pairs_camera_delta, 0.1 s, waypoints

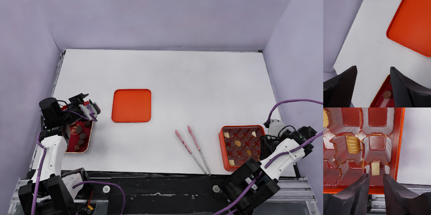R 415 201 912, -2 15 99, 100 -2 2, 20. L -292 -25 930, 55 -51 66, 45 85 28, 50. Camera 951, 0 -52 -86

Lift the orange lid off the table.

R: position x=-17 y=-28 z=-35 rotation rx=-1.0 ry=-0.6 rz=+0.3 grip=+40 | L: position x=-1 y=+0 z=-1 rotation rx=-0.7 ry=-0.3 rz=-0.4 grip=-1
